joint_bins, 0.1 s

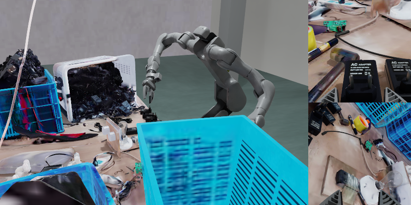R joints 87 -88 -175 -137 4 6 6, 402 -17 210, 39 80 -46, 70 7 71, 47. L joints 104 28 -45 -97 -29 -1 -53, 314 498 43, 81 -32 -50, -37 -93 0, 57. Camera 976 1688 843, -32 -88 -34, -94 34 0

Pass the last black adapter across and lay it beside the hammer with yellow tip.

128 128 128 128 128 128 128 106 127 128 129 129 129 127 128 36
